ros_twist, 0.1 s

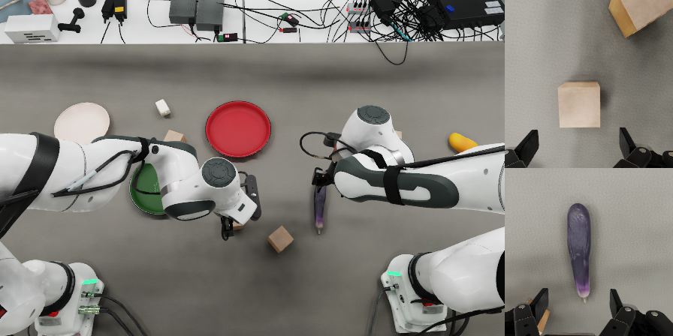R 252 -272 139, -17 4 -98, -22 -98 0, 72. L 192 51 105, 0 0 -100, -99 -13 0, 89. Camera -55 -1 1053, 39 -3 -92, -3 -100 2

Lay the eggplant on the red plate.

right_twist: {linear: {x: 0.030, y: 0.014, z: -0.136}, angular: {x: 0.00, y: 0.00, z: 0.00}}
right_gripper: {position: 0.072}
left_twist: {linear: {x: 0.000, y: 0.000, z: 0.000}, angular: {x: 0.00, y: 0.00, z: 0.00}}
left_gripper: {position: 0.089}
